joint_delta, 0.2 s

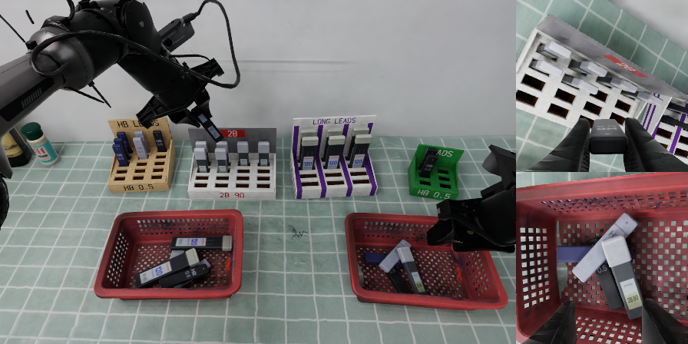R joints -4 81 -46 27 48 -14, 283 -236 128, 24 32 -92, -5 -94 -34, 35. L joints -14 117 -106 -12 56 -39, 488 128 195, 40 -25 -88, 38 -83 41, 17. Camera 18 26 553, 68 1 -73, 0 -100 -2

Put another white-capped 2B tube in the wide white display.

R464490538494512297501 L542540463610500668483
